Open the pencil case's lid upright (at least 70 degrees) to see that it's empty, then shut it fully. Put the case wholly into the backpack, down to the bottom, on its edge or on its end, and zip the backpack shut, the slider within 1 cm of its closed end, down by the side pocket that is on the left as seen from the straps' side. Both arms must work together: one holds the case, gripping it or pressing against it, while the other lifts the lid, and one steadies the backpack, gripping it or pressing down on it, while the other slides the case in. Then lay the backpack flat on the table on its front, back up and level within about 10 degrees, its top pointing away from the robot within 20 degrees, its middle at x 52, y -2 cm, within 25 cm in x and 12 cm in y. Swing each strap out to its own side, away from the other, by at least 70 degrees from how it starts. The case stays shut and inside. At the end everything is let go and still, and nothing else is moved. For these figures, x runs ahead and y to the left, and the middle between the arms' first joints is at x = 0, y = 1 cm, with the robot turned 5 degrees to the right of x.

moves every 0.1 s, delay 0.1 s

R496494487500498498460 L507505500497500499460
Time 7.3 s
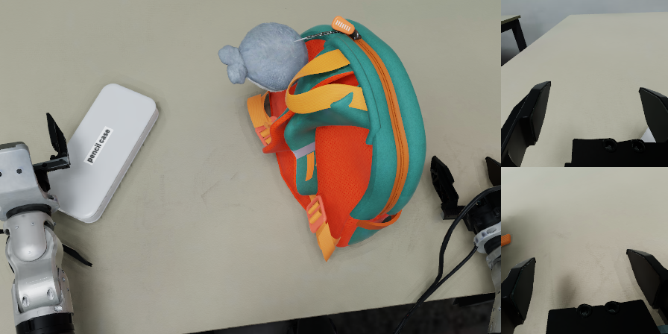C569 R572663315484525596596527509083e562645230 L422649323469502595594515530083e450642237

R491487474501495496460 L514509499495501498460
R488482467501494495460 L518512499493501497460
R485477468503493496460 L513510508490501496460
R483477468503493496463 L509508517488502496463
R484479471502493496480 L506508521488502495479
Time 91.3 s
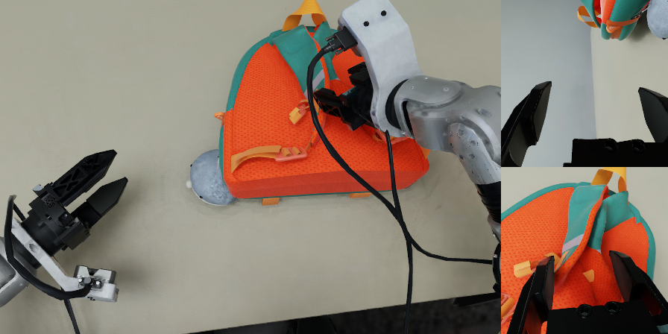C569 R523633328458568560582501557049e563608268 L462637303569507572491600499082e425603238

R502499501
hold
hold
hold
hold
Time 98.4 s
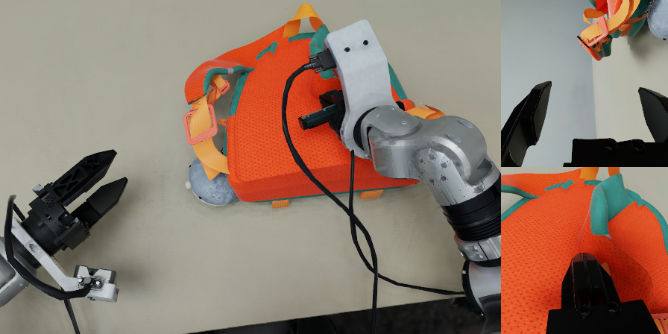C569 R522643329470567568592501540000e560619267 L462637303569507572491600499082e425603238

R510506503
R506505501
R508497503501503500500
R514489506503505500500
R519484509504507501500
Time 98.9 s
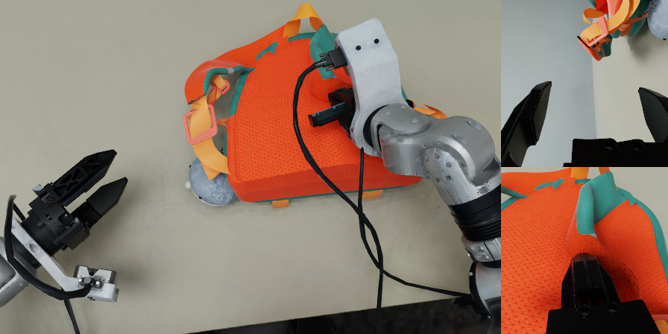C569 R525643330471567569592500539000e562618266 L462637303569507572491600499082e425603238

R521482510504507501500
R523485510504507501500
R525488510504508501500
R526492510504508501500
R528495511504508500500
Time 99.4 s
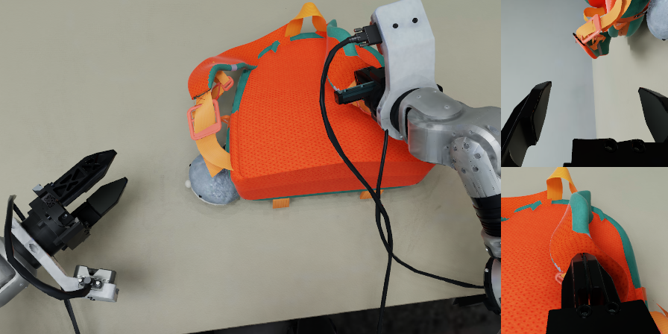C569 R533637334476562575595501530000e564616266 L462637303569507572491600499082e425603238

R529500510504508500500
R530504509504508500500
R529510508504508500500
R529514507503507499500
R527519506502506499500
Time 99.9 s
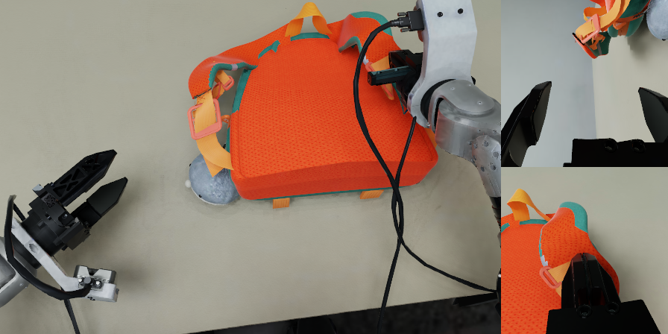C569 R544635340483554582598501519000e567616264 L462637303569507572491600499082e425603238

R525524504500505498500
R516521500499503498500
R507516497497501499500
R505502494496499499500
R508490493495498499500
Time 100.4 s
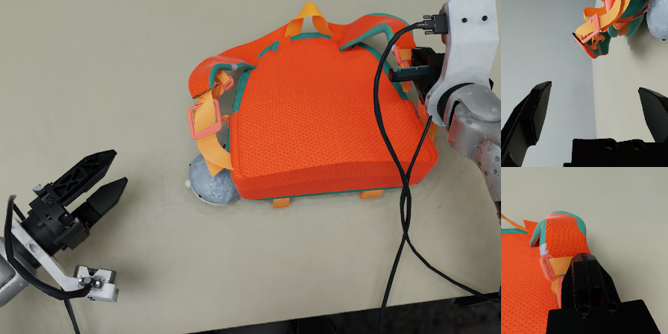C569 R552638342488550586599501513000e568617262 L462637303569507572491600499082e425603238

R507482483496499499540
R504475476499499500540
R500477468499499500540
R498482468499499501540
R496484472500499501538
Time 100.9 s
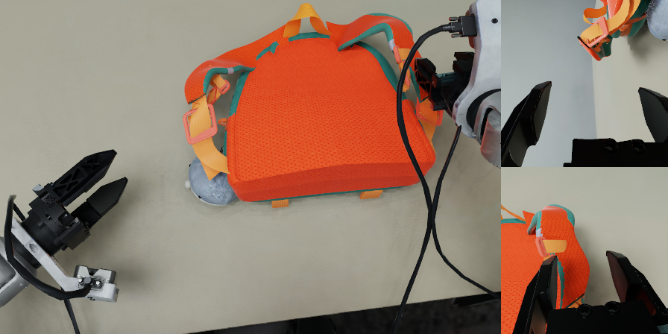C569 R555630334488554583599499514052e573613258 L462637303569507572491600499082e425603238

R497489483500499501523e504504493
R498491486500499501508e502504495
R502494487
R502495485
R502494488
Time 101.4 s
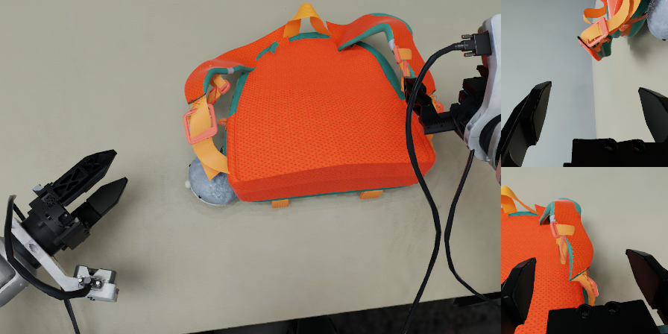C569 R554625326486554583599501516082e576614254 L462637303569507572491600499082e425603238

R502496489
R502498491
R502498491
R502498491
R503499492
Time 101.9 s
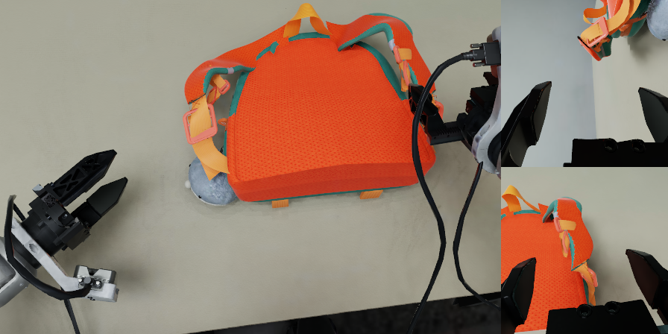C569 R554622322486553583599501516082e578614252 L462637303569507572491600499082e425603238

R503500495e499505500
R503501497e498506502
R503503498
R505502499
R504503499
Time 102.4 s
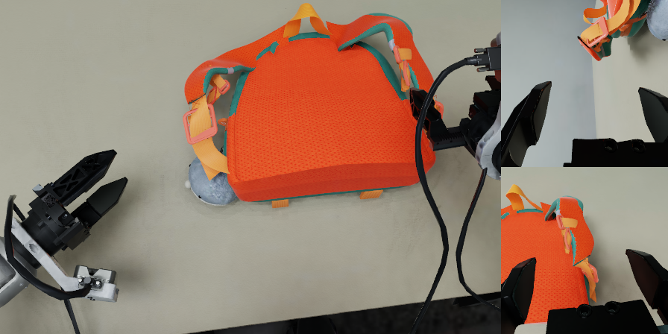C569 R553621321485553583599501517082e577614252 L462637303569507572491600499082e425603238

R503504499
R503503500
R502502500
R501502500
hold
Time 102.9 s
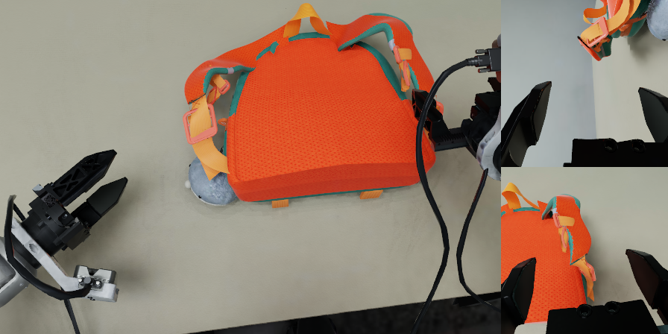C569 R554622320486554583599501516082e577615252 L462637303569507572491600499082e425603238

hold
hold
hold
hold
hold
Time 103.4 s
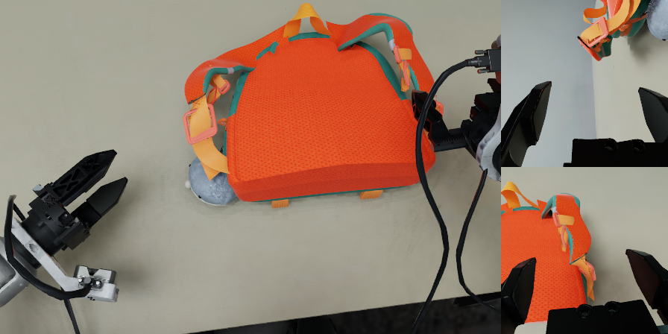C569 R554622320486554583599501516082e577615252 L462637303569507572491600499082e425603238

hold
hold
hold
hold
hold
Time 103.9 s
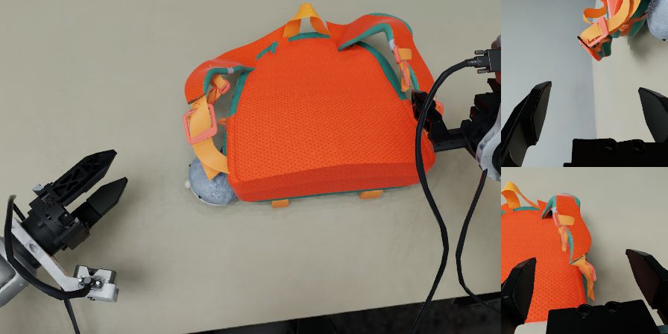C569 R554622320486554583599501516082e577615252 L462637303569507572491600499082e425603238

hold
hold
hold
hold
hold
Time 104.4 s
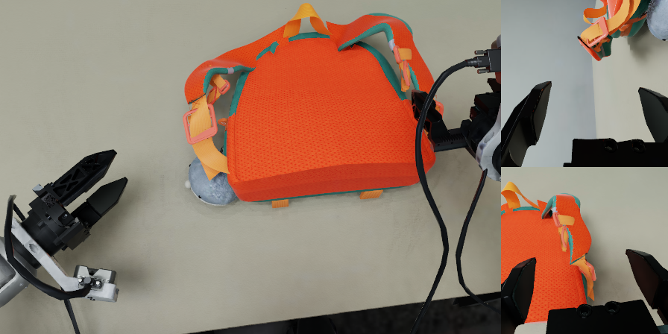C569 R554622320486554583599501516082e577615252 L462637303569507572491600499082e425603238

done
